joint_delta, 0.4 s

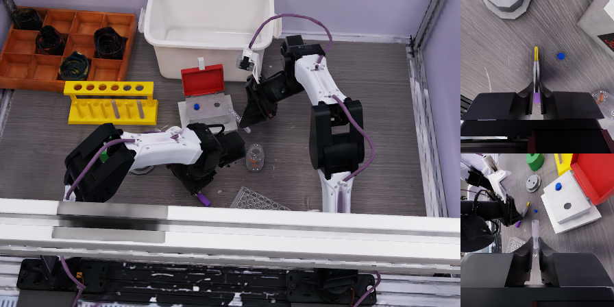R joints 11 125 106 -70 -59 -55, 369 -91 132, -17 85 -50, 87 -11 -48, 10. L joints -56 119 84 -62 -25 -103, 236 27 26, 29 32 -90, 72 -70 -2, 13. Camera -391 -88 1284, 50 2 -87, 5 -100 0

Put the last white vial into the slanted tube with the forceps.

R500500500500500500490 L496510500498461490488
